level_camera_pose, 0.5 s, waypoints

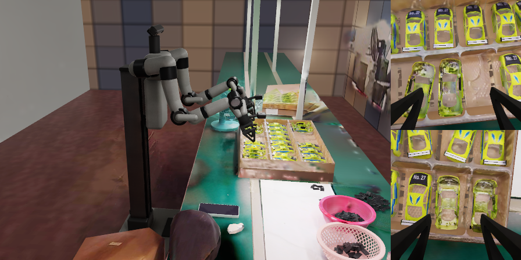R 293 668 1716, 44 90 -2, -3 0 -100, 65. L 347 659 2032, 53 84 -12, -22 0 -98, 89. Base. Camera 843, 0 34 94, 100 0 0
R573667679544590498497500400065 L587665758553584488478500402089 B500500500

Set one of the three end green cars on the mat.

R573667679545589498496500400066 B524508499
